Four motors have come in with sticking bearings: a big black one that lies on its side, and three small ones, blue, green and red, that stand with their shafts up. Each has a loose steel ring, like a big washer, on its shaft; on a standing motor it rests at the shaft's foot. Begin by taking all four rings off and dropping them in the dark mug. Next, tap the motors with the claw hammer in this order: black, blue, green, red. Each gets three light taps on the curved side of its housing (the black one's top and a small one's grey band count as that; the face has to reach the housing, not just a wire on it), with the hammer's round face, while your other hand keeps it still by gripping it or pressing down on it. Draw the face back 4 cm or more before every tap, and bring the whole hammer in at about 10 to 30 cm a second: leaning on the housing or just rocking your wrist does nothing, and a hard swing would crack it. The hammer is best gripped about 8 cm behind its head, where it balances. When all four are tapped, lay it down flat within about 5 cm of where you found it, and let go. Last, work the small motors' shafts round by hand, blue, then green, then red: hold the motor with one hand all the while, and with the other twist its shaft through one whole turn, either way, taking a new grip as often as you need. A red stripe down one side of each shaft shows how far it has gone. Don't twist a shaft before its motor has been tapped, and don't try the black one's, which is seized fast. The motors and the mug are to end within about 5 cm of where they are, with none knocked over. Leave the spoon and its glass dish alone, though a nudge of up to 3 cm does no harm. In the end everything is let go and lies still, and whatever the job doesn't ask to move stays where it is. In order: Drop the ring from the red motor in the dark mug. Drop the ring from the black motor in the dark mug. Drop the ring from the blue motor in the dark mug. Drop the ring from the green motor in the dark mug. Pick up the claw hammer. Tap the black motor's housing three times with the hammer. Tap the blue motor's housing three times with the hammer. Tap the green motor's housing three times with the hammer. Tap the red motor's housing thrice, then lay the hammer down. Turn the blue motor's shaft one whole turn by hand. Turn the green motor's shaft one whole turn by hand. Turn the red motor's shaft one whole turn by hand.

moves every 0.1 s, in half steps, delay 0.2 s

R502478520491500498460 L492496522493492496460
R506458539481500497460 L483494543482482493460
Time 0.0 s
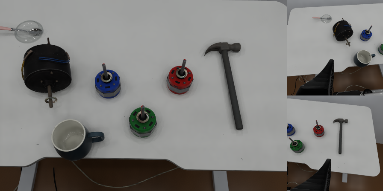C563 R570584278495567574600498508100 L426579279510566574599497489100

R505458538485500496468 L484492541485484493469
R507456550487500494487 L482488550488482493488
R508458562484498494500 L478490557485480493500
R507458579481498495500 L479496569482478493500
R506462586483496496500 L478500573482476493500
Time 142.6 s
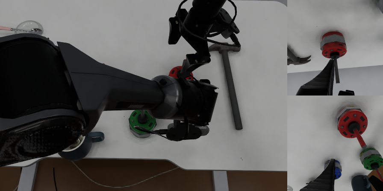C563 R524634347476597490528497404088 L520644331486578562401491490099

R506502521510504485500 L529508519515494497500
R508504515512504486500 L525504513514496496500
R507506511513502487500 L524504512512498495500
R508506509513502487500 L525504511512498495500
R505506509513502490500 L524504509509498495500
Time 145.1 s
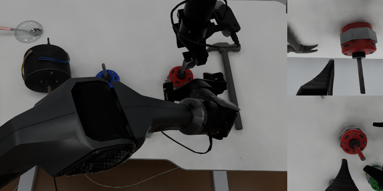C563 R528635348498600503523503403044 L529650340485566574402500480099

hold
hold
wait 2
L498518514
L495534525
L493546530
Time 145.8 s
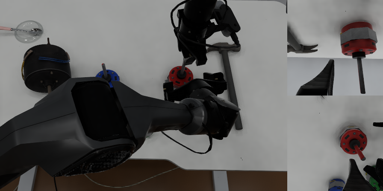C563 R528635348498600503523503403034 L530650340485565574402500480099

L490544521
R500512500 L494542516
R501522498498500499500 L498538512
R501528498497500497500 L500536513
R501530496 L498534512
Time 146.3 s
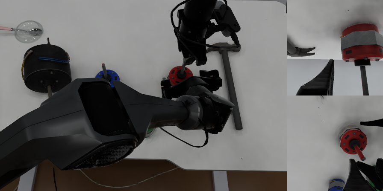C563 R528635348498600503523504403034 L529655345484565574402500479099

R501530496494500498500 L498532512
R501526498 L498530509
R501526498 L498530509
R499522502 L498530509
R497516503 L498526506
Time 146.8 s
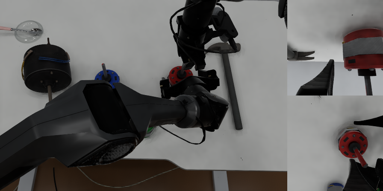C563 R528640347499600501523501403034 L528659348484565574402500479099

R499512502 L497520503
R500508500 L499516502
R500508500 L501514498
R499506502 L500516500
L498516499
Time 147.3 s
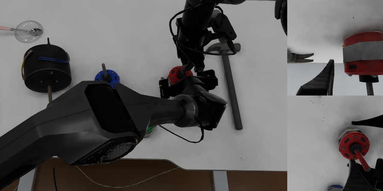C563 R528642347499600501523501403034 L528660348484565574402500479099

L498514499
L498508499
L498504499
hold
hold
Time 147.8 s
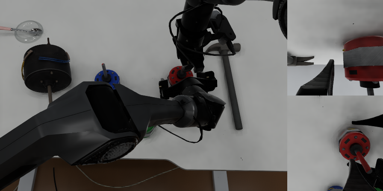C563 R528642348499600501523501403034 L528662348485566574402500480099

hold
R501500498498500499465 L498502499500500500460
R501500498498500499465 L498502499500500500460
R501500498498500499480 L498502499500500500473
R501500498498500499492 L498500499500500500487
R501500498498502499492 L500500500500500500487
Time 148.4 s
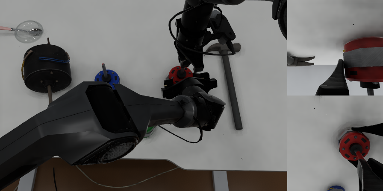C563 R528642348499600501523501403008 L528662348485565574402500480072

R501500498500502500492 L500500500500500500487
R501500498501456498492
R501500498501412498492
R500500500500376497492
R500500500501364496492
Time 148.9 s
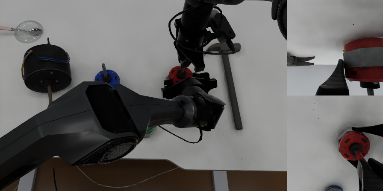C563 R528642348499600500540501408008 L528662348485565574402500480072

R500500500501360496492
R501500498503360497492
R501500498503358497492
R501500498503358497492
R501500498503360497492
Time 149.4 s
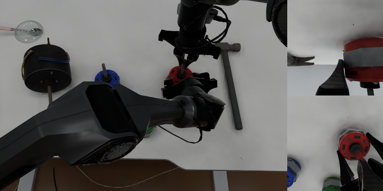C563 R528642348499600500598501480008 L528662348485565574402500480072

R503500497503360497492
R503500497503360497492
R503500497503360497492
R503500497503360497492
R503500497501360496492
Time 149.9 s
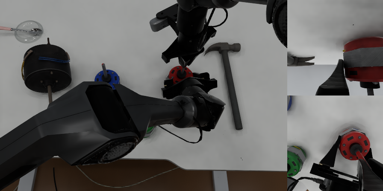C563 R528642348500600500571501570008 L528662348485565574402500480072

R501500496501360496492
R501500496501360498492
R501500496501360498492
R501500496501360498492
R501500496501406498492
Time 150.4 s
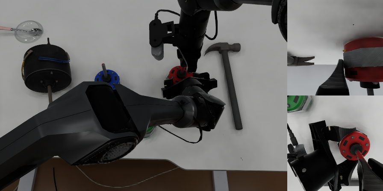C563 R528642348501600500481501598008 L528662348485565574402500480072

R501500496500452500492
R501500496500486500492
R501500496
hold
R498500496
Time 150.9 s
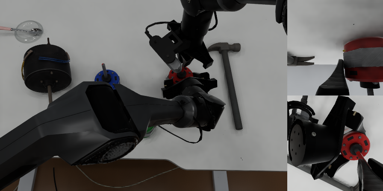C563 R528642348501600500445501583008 L528662348485565574402500480072

R501500496
hold
hold
hold
hold
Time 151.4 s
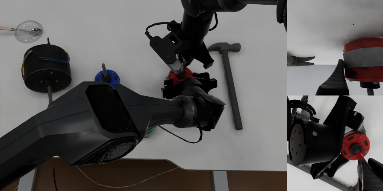C563 R528642348501600500444500583008 L528662348485565574402500480072

R498500499499500502522
R498500499499500502522
R500500500500500500517
hold
hold
hold
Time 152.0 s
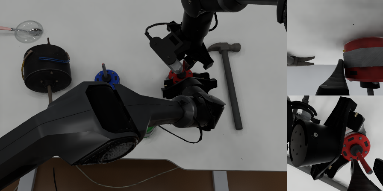C563 R528642347500600500443500582029 L528662348485565574402500480072

hold
R502498501499546502500
R502498501500590503500
R499498502500624503500
R497498503499634502500
R497498503499636502500
R496502502499636502500
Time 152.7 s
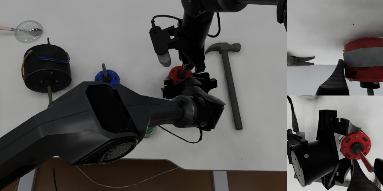C563 R529642348500600500498500600029 L528662348485565574402500480072

R496504499497636503500
R494504501497638503500
R494504501497638503500
R494502501497638503500
R493502499497638503500
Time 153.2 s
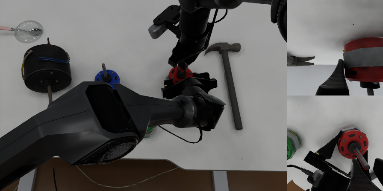C563 R529642348500600500581500559029 L528662348485565574402500480072

R494502501497638503500
R496504502497640503500
R497504503497640503500
R497504503497640503500
R497504503497640503500
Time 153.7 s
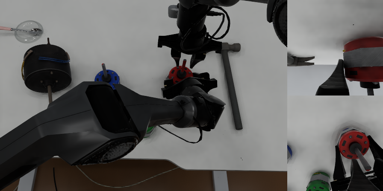C563 R528642347500600500595500467029 L528662348485565574402500480072

R497504503500640503500
R498504506500640503500
R499504504500594503500
R499502504500550503500
R499500502502516501500
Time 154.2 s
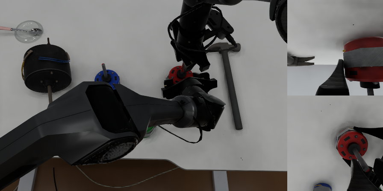C563 R528642347500600500530500405029 L528662348485565574402500480072

hold
hold
hold
hold
hold
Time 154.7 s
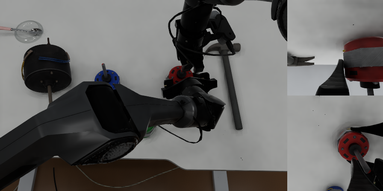C563 R528642347500600500524500403029 L528662348485565574402500480072

hold
hold
R500500500500500500471
R500500500500500500471
R500500500500500500484
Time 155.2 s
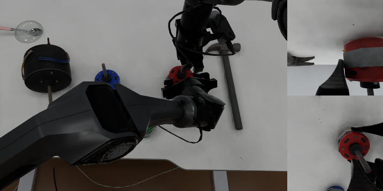C563 R528642347500600501524501403016 L528662348485565574402500480072

R500500500498500499492
R500500500498500499492
R500500500497500500492
R500500500498456499492
R498500499500410497492
R500500500500374497492
R500500500500362497492
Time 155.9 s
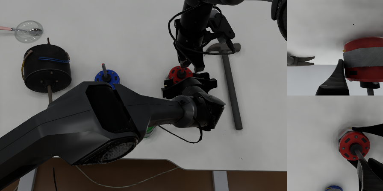C563 R528642348500600501540501408009 L528662348485565574402500480072

R502500501501360496492
R502500501501358496492
R502500501501358496492
R502500501501358496492
R500500500503358497492
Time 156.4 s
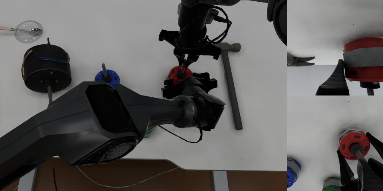C563 R528642348499600500598501479009 L528662348485565574402500481072

R500500500503356497492
R500502500503356497492
R500500500503358497492
R500500500503358497492
R501500498503358497492
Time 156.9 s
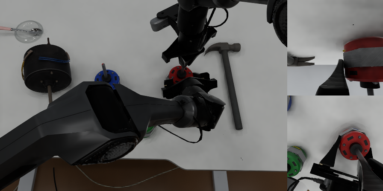C563 R528642348500600499572501569009 L528662348485565574402500481072

R501500498503358497492
R500500500503358497492
R500500500503358497492
R500500500503358497492
R500500500501404498492
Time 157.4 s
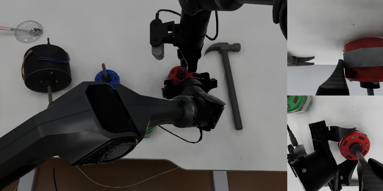C563 R528642348500600500483500599009 L528662348485565574402500480072

R498500499501448498492
R500500497500482500492
R500500497500492500492
hold
R500480497500496500536 L500500500500500500529
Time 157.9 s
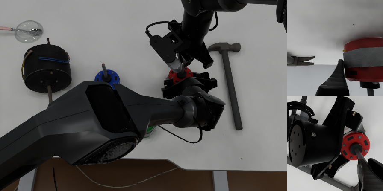C563 R528642348501600500445500584009 L528662348485565574402500480072

R501460498500498500536 L500500500500500500529
R501420498506500502527 L503478484500500500520
R500392500510500506508 L506454468
R500374500516500508500 L510432454
R500372497518500510500 L519416446
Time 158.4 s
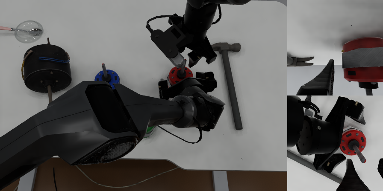C563 R528632348499600503444497583043 L527661347484566574402498480099

R501374496521500510500 L517404470
R501374496521500510500 L508400496
R501418496513500506500 L501428508
R501462496506500502500 L498460509
R500494497 L496486502
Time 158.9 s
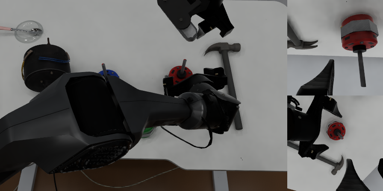C563 R528605349492598518445480581043 L530644343485565574402500480099

L496496499
L498494499
L501492498
L502492501
L502494501
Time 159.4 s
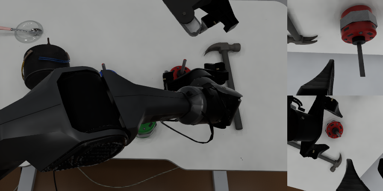C563 R528604348492598518445480581043 L529643343485565574402500480099

L503496500
hold
hold
hold
hold
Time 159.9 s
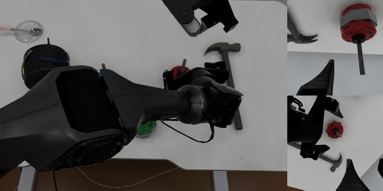C563 R528604348492598518445481581043 L529643343485565574402500480099

hold
hold
hold
hold
hold
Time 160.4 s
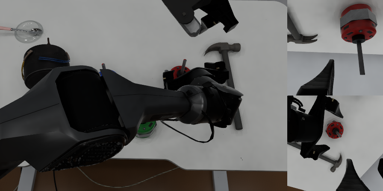C563 R528604348492598518445481581043 L529643343485565574402500480099

hold
hold
hold
hold
hold
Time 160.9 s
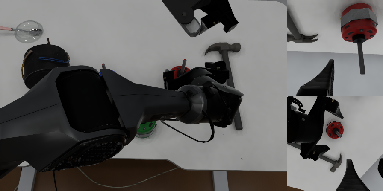C563 R528605348492598518445481581043 L529642343485565574402500480099

done
